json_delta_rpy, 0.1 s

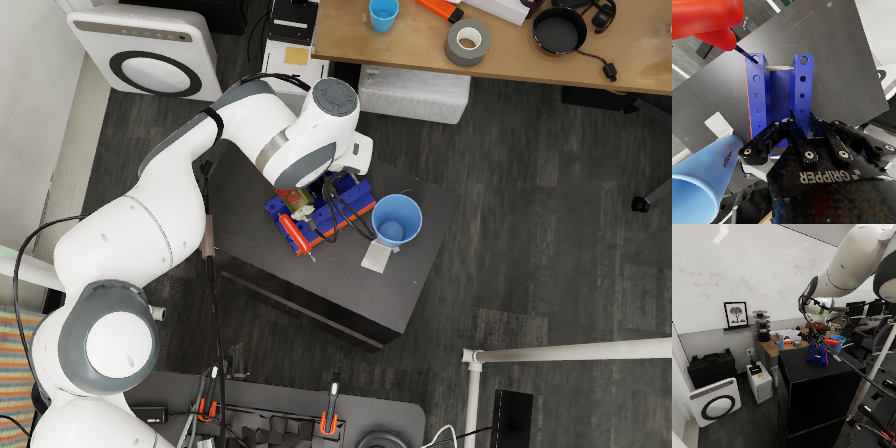R 590 24 75, -12 13 -98, 74 68 0, 25. Camera 244 -86 1257, 23 4 -97, 16 -99 0

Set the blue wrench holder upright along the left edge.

{"arm": {"position": {"x": 0.0, "y": -0.2, "z": 0.5}, "grip": 0.00}}
